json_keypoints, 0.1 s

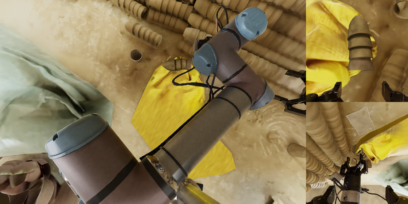R 564 -371 267, 32 84 -44, -93 36 1, 87. L 672 -137 93, 0 18 -98, 99 12 2, 72. Camera 421 -11 754, 4 9 -100, 16 -98 -8
{"right": {"points": [526.0, -471.8, 320.0, 614.3, -390.2, 267.0, 514.4, -351.9, 267.5]}, "left": {"points": [671.6, -158.2, 211.0, 717.5, -131.2, 94.0, 626.0, -142.6, 91.8]}}

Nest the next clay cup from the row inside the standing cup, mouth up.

{"right": {"points": [526.0, -471.9, 320.0, 614.6, -390.4, 267.0, 514.1, -351.8, 267.6]}, "left": {"points": [669.8, -141.2, 190.0, 715.8, -114.0, 73.1, 624.2, -125.5, 70.8]}}
